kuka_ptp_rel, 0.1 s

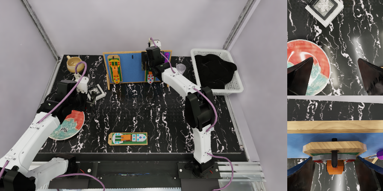R joints 27 121 102 -15 18 12, 543 -82 176, 85 8 -52, 9 -100 -1, 68. L joints -12 63 50 -34 -2 3, 287 251 166, 68 -11 -72, -22 -97 -6, 84. Camera -124 -21 889, 54 -2 -84, 0 -100 2

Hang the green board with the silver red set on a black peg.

R: PTP_REL {A1 0.00, A2 0.04, A3 0.07, A4 0.00, A5 -0.02, A6 -0.01}
R: GRIP(83.8)
L: GRIP(84.0)
